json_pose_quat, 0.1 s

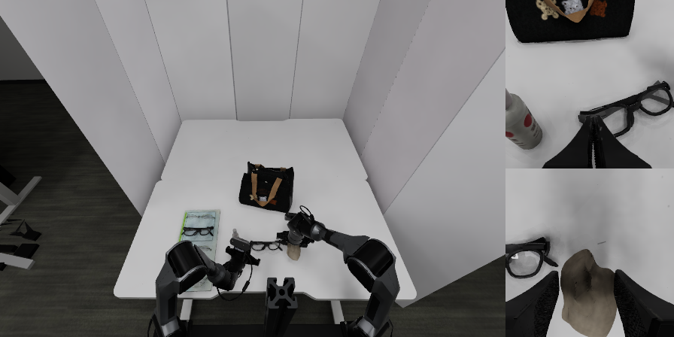R 302 -119 72, 15 -3 -99, -15 -99 1, 52. L 297 64 54, 78 -35 -52, -40 -92 2, 0. Camera -126 27 973, 69 2 -72, 1 -100 -2
{"right": {"position": [0.302, -0.119, 0.072], "rotation": [0.009, 0.994, -0.073, 0.076], "gripper": 0.052}, "left": {"position": [0.297, 0.064, 0.054], "rotation": [0.110, 0.853, -0.173, 0.480], "gripper": 0.000}}

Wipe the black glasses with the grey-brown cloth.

{"right": {"gripper": 0.041}, "left": {"position": [0.308, 0.061, 0.050], "rotation": [0.117, 0.849, -0.178, 0.483]}}
